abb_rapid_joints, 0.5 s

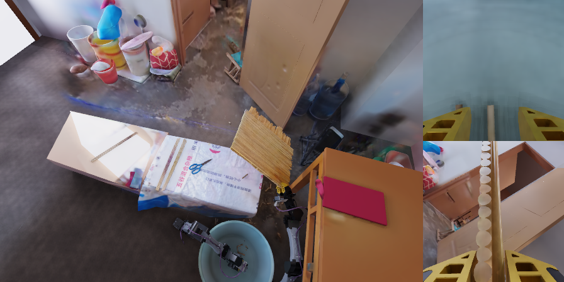R joints 27 117 118 24 -26 -54, 487 -68 520, 52 76 38, 14 -52 84, 17. L joints -90 114 67 -4 0 0, -2 -92 41, 0 -63 -77, -100 0 0, 34. Camera -134 70 1772, 45 28 -85, 52 -85 0
T_ROB_R: MoveAbsJ [27.1,117.0,118.4,23.7,-26.2,-54.0], vmax, fine, tool0;
T_ROB_R: g_MoveTo 17.4;
T_ROB_L: MoveAbsJ [-90.1,114.0,67.3,-3.8,0.0,0.0], vmax, fine, tool0;
T_ROB_L: g_MoveTo 34.4;

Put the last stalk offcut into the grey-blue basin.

T_ROB_R: g_MoveTo 0.0;
T_ROB_L: MoveAbsJ [-84.4,96.6,72.1,-21.8,-2.4,-1.4], vmax, fine, tool0;
T_ROB_L: g_MoveTo 45.9;
